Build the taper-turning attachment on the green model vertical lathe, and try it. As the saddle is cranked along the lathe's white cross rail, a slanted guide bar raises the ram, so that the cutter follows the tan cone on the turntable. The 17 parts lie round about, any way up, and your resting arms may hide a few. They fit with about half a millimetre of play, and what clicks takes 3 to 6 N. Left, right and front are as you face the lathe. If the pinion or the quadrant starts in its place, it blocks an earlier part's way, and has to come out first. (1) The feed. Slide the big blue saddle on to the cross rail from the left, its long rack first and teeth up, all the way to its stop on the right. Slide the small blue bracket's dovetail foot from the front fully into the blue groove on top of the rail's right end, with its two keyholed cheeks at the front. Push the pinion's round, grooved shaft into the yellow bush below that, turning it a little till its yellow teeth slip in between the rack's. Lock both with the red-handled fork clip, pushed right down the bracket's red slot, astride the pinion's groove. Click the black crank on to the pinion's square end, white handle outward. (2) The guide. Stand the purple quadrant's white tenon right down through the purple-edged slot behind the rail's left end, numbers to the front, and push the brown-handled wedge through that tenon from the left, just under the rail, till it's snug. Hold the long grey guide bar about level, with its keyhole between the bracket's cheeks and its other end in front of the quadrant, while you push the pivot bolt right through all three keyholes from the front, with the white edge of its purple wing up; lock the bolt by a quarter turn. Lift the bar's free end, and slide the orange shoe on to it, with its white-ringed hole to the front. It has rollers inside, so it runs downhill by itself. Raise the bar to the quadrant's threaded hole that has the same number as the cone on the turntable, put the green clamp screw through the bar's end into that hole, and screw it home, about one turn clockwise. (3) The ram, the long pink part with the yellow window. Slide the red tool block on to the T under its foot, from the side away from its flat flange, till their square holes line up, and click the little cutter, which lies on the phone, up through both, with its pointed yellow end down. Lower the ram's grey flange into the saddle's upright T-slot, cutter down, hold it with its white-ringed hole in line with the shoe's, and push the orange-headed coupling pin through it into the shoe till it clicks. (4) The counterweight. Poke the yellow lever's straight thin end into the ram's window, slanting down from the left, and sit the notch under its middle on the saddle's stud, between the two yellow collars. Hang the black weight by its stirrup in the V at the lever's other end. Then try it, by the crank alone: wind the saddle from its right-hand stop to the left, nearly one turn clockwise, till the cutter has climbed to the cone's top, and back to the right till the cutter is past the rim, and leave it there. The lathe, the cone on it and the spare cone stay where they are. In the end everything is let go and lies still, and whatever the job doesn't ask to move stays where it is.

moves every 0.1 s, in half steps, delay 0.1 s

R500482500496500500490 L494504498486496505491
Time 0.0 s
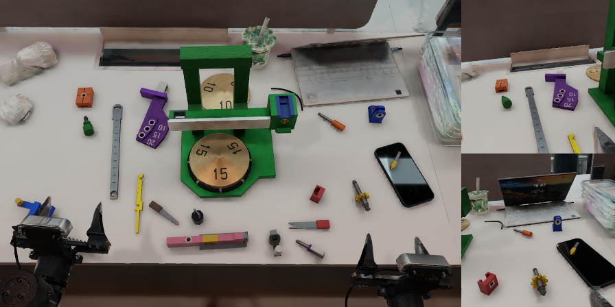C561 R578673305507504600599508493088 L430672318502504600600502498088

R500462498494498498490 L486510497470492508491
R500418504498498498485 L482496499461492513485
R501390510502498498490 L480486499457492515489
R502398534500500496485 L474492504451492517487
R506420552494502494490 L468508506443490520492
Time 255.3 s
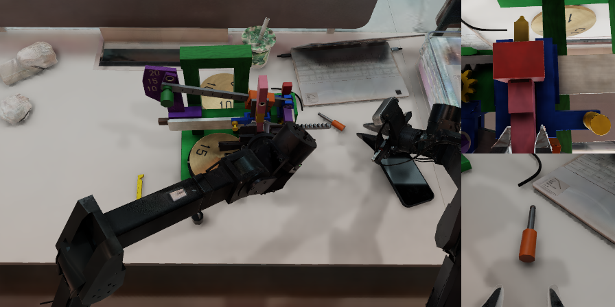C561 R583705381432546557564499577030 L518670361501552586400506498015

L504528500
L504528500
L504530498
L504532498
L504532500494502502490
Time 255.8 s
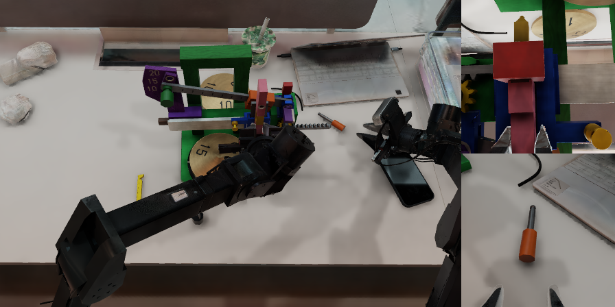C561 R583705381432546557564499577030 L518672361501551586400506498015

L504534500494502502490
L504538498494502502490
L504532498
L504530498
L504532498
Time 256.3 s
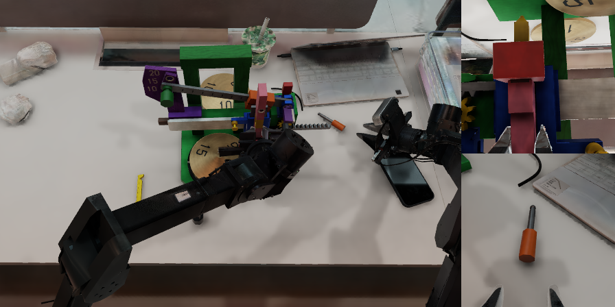C561 R583705381432546557564499577030 L518676361501552586400505498015

L504532498
L504534498
L504534498
L506534498
L506532498
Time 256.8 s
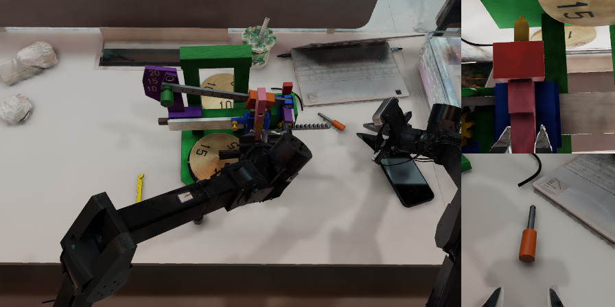C561 R583705381432546557564499577030 L518679361501552585400504498015

L504532498
L504530498
L506532498
L506534498
L506532498
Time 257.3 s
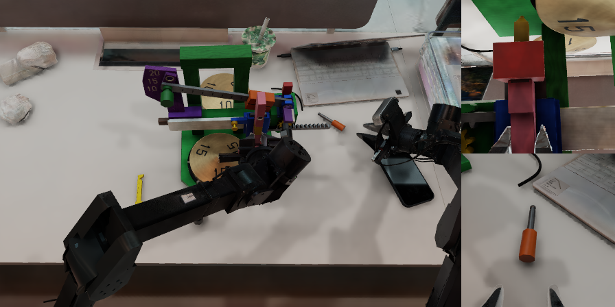C561 R583705381432546557564499577030 L518683361501552585400504498015

L504530498
L506532498
L506530498
L504532500
L504530500498502498490
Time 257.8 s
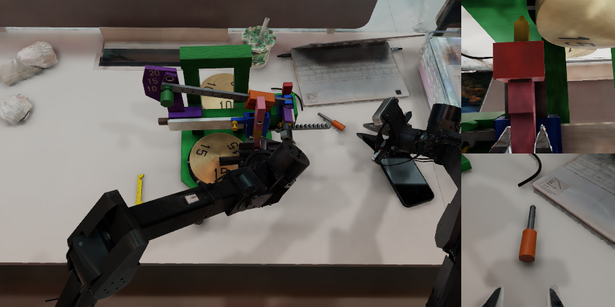C561 R583705381432546557564499577030 L518686361501552585400504498015

L506530500
L506524500
L504520500
L504516500
L504516500
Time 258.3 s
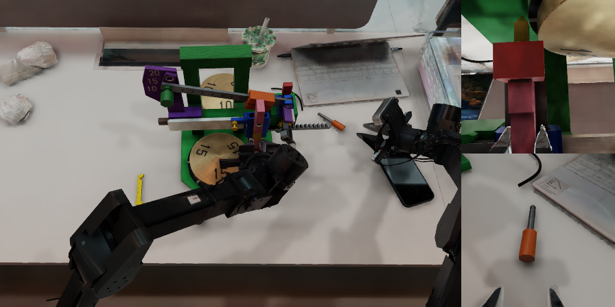C561 R583705381432546557564499577030 L518688361501552586400505498015

L504514500
L504514500
L504512500
L504508498
L504506500
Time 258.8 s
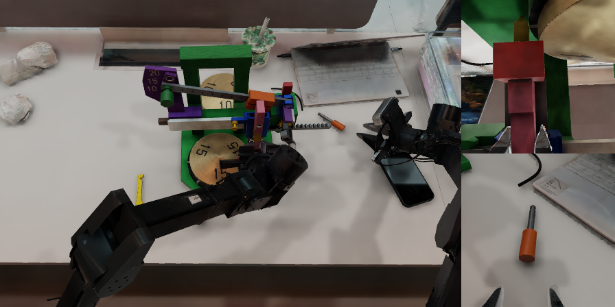C561 R583705381432546557564499577030 L518689361501552585400505498015

L502504500
hold
hold
hold
L502502500500500498514
L502502500500500498509
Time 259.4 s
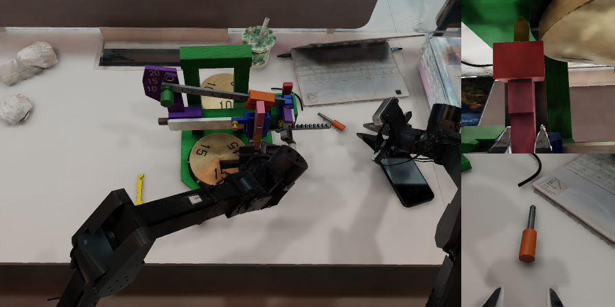C561 R583705381432546557564499577030 L518690361502553585400505499017

L500500498500500500505
L496504498
L496504498
L496502498
L496502498
hold
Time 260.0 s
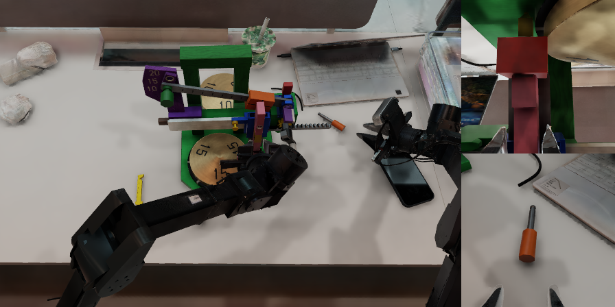C561 R583705381432546557564499577030 L518690361502553585400506499023

hold
hold
hold
hold
R487510513497506492500
R474520528493514484500
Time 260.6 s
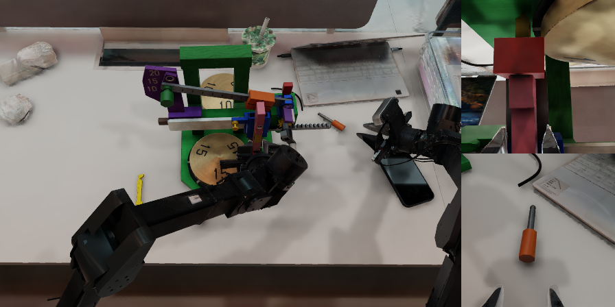C561 R583706382434548558565498576030 L518690361502553585400505499023

R462524533495512486500
R454520529497504492500
R467522522
R483526519
R489522515
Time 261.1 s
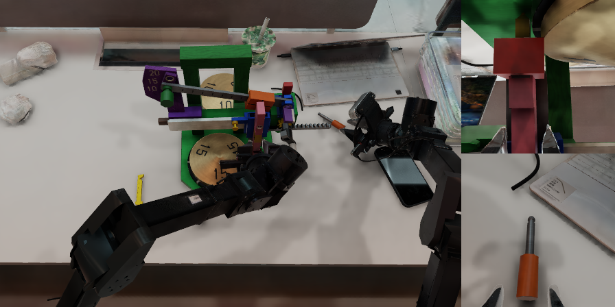C561 R574711388439554558567496574030 L518690361502553585400505499023

R487516513
R491508509
R496504504
R498504504500500500475
R500504504500500500475
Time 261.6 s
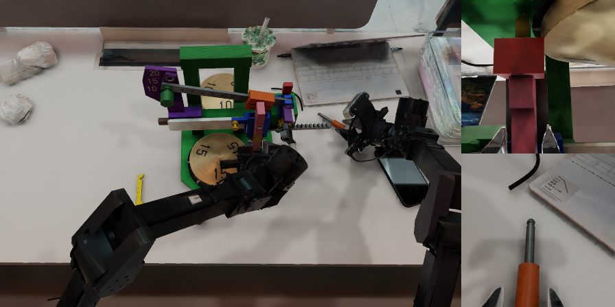C561 R572712389439554559567495574018 L518690361502553585400505499023

R500504502498500500488
R500506500498500500491
R500506498498500500491
R500504498500500500491
R500504498
R500504500
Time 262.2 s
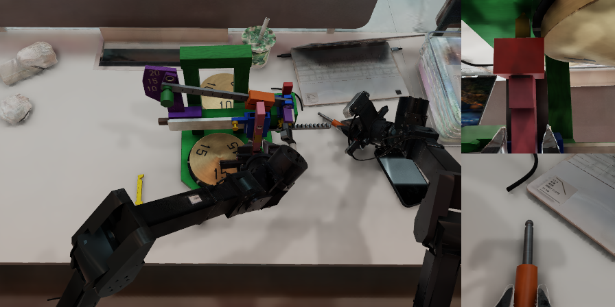C561 R572712390439554559567495574015 L518690361502553585400505499023

hold
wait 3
R502480500498504498490 L498496472496498498500
R504456498496508496490 L494490444492496499500
R484432471494510494490 L470478438487484479500
R462408448496510494490 L444468450483470459500
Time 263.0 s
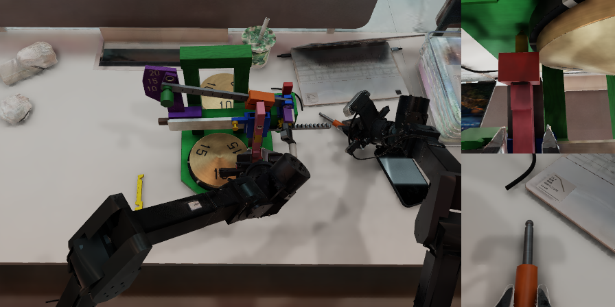C561 R573709387443558559571497571015 L517689352501557582400508495023

R447406421498512494490 L422476469478454445504
R437418402498512494490 L414486474476446441500
R445436392496516494490 L414500478476442441500
R452448387496520494490 L416506480478438441500
R450462385495524492490 L423512481478436443500
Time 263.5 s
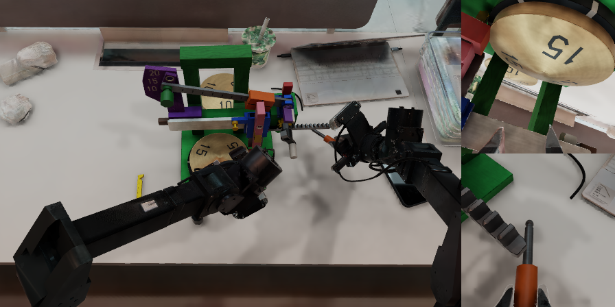C561 R559694361453566559577497564015 L496685347494570571424543452026

R442472384497524492490 L427514483478434445500
R434478388499528492490 L431516483481434449500
R433480392501534492490 L435518480481432451500
R436470412510540495490 L438516478481430453500
R441460426516542499490 L440516478481428455500
